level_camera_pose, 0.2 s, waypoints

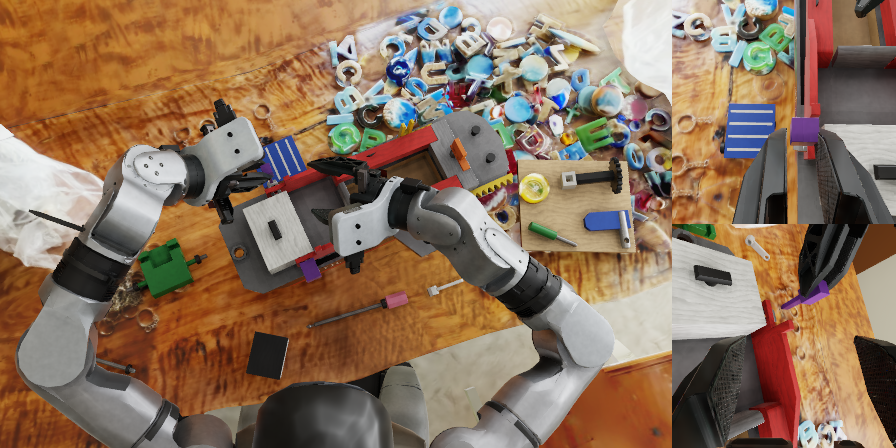R -22 691 202, -85 41 32, -6 -69 73, 60. L -89 698 229, 62 73 29, 41 1 -91, 13. Camera 846, 0 97 23, 100 0 0
R495673301415541532494431573060 L478674307562573529541501409013

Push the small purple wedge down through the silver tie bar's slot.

L479673307564571528539501408000
